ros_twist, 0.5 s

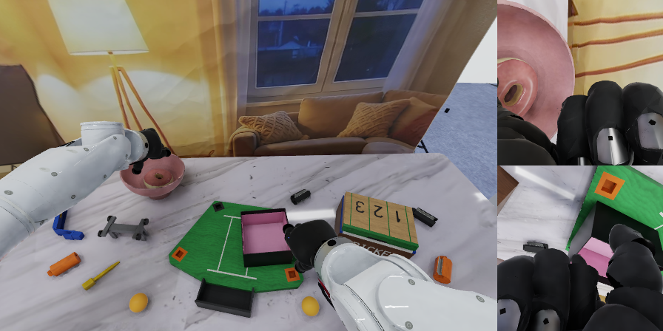R 394 -121 129, 5 5 -100, -99 14 -4, 43, tips -63 -105 192, -52 -159 205, -50 -116 104, -25 -109 113, -14 -106 107. L 699 325 161, 32 56 -76, 87 -49 0, 85, tips -53 87 213, -40 192 218, -23 116 122, -2 110 119, 11 106 111. Camera 164 -9 619, 72 1 -69, 0 -100 -2

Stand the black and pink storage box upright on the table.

right_twist: {linear: {x: 0.017, y: 0.099, z: 0.000}, angular: {x: -0.08, y: 0.02, z: 0.27}}
right_gripper: {position: 0.046}
right_thumb: {thumb_x: 0.000, thumb_y: 0.000, thumb_z: 0.000}
right_index: {index_x: 0.000, index_y: 0.000, index_z: 0.000}
right_middle: {middle_x: 0.000, middle_y: 0.000, middle_z: 0.000}
right_ring: {ring_x: 0.000, ring_y: 0.000, ring_z: 0.000}
right_little: {little_x: 0.000, little_y: 0.000, little_z: 0.000}
left_twist: {linear: {x: 0.000, y: 0.000, z: 0.000}, angular: {x: 0.00, y: 0.00, z: 0.00}}
left_gripper: {position: 0.087}
left_thumb: {thumb_x: 0.000, thumb_y: 0.000, thumb_z: 0.000}
left_index: {index_x: 0.000, index_y: 0.000, index_z: 0.000}
left_middle: {middle_x: 0.000, middle_y: 0.000, middle_z: 0.000}
left_ring: {ring_x: 0.000, ring_y: 0.000, ring_z: 0.000}
left_little: {little_x: 0.000, little_y: 0.000, little_z: 0.000}
